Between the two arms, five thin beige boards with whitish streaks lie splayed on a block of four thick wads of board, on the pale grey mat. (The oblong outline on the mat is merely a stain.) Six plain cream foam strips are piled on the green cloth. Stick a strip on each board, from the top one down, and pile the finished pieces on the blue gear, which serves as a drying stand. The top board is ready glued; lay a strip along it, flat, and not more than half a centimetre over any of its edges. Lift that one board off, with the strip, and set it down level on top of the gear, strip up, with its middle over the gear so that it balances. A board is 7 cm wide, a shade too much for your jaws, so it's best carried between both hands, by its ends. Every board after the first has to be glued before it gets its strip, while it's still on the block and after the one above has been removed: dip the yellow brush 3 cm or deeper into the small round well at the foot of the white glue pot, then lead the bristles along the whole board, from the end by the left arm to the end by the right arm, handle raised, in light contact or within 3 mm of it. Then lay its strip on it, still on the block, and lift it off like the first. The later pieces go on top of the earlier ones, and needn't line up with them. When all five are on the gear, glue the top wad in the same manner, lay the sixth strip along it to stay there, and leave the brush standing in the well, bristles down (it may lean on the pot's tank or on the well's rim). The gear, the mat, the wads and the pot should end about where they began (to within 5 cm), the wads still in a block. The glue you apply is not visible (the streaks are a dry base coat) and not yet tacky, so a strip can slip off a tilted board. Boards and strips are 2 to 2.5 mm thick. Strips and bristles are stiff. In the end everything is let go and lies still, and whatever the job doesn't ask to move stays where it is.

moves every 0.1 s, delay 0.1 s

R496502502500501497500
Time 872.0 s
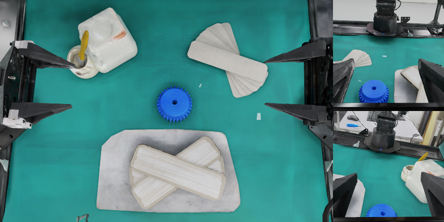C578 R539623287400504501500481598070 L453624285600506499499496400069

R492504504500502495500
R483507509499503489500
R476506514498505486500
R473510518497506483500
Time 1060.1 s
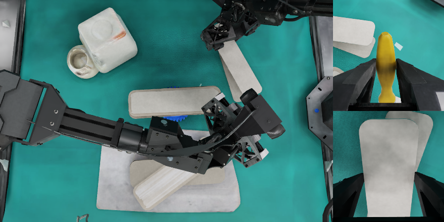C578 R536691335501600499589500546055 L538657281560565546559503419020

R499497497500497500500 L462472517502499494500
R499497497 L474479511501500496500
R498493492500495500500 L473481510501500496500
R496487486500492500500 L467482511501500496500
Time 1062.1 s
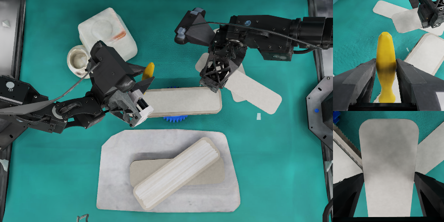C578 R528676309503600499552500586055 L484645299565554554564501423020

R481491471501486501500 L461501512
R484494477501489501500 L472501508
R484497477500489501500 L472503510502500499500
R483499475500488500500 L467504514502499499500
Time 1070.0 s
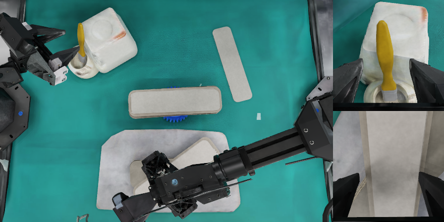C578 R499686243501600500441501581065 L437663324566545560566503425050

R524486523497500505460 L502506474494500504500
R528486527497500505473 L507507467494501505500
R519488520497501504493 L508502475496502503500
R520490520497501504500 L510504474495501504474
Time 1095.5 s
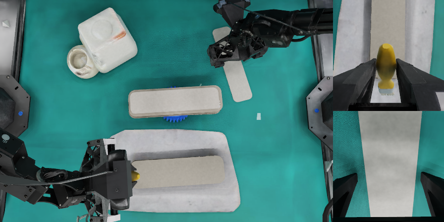C578 R541700325500600500597500525070 L479658246561579506508501400020

L503498502
L501497502
L500496501
L500496501
L500496501
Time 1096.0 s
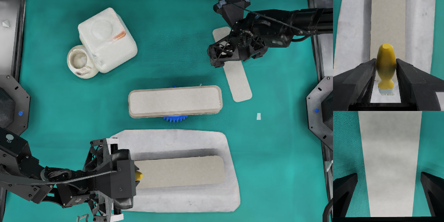C578 R541700325500600500597500525070 L480658246561579506508501400020

L500496501
L500496501
L500496500
L500497500
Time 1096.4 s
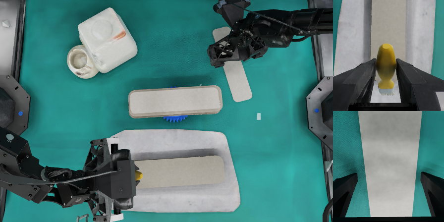C578 R541700325500600500597500525070 L480658246561579506508501400020

L500497501
L500498501
hold
hold
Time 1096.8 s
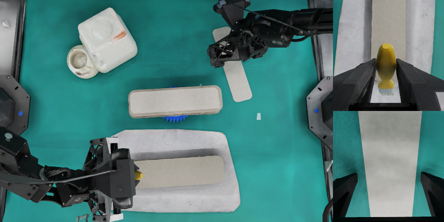C578 R541700325500600500597500525070 L480657246561579506508501400020

hold
L504502499
R501500499 L507502499
R501499499 L512507498500502501490
L515511498
R501499499499499499476 L513514499
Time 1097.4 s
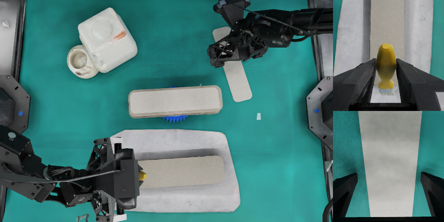C578 R541700325500600500597500525070 L484657246561579504506500400020

R501499499499499499476 L509514498
R501500499500500499487 L505512498
R500500500500500500491 L503508498
R499499500500500500491 L502506500
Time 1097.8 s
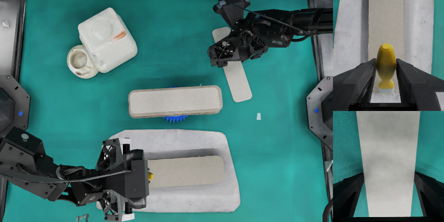C578 R542700325501600499597499526055 L486660245561579504506500400020

R500499500500500500491 L501505499
R500495500 L501505499
R499490500 L501505499
R499485501 L500504500
R497482502 L500503500
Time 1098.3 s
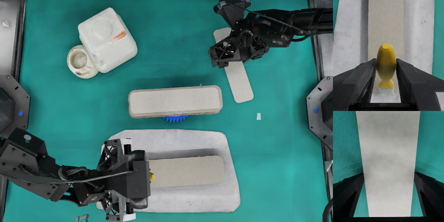C578 R543699324503600498597497526055 L486661245561579504506501400020

R494481503502500503490
R493482504502500503490
R493483504502500503490
R492483504502500503490
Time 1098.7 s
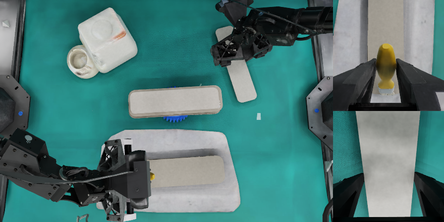C578 R544695324504600498596497526055 L486661245561579504506501400020

R492486504502500503490
R492487504502500503490
R492488504501500503490
R492489504501500503490
